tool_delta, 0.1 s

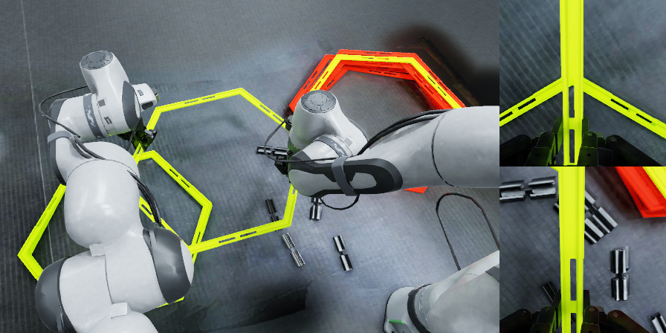R 133 902 429, -1 100 -2, 97 0 -25, 25. L -328 898 540, 0 100 -1, 97 0 -25, 24. Camera 1029, 0 89 46, 100 0 0

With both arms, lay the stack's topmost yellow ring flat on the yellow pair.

R496496500500500500475 L496500501499500500476
